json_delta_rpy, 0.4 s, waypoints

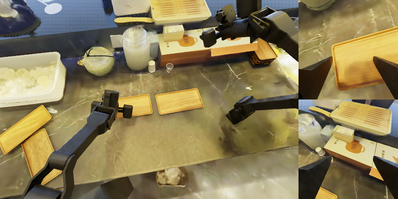R 349 -395 283, 75 -1 -66, 1 -100 3, 86. L 355 118 46, 54 -21 -81, -55 -82 -16, 85. Camera 23 105 732, 37 -21 -91, -51 -86 0

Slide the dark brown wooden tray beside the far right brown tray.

{"right": {"position": {"x": 0.0, "y": 0.1, "z": 0.0}, "rotation": {"roll": 0.0, "pitch": -0.1, "yaw": 0.1}}, "left": {"position": {"x": 56.5, "y": 156.9, "z": -2.2}, "rotation": {"roll": 19.7, "pitch": 8.4, "yaw": -8.9}, "grip": 1.00}}
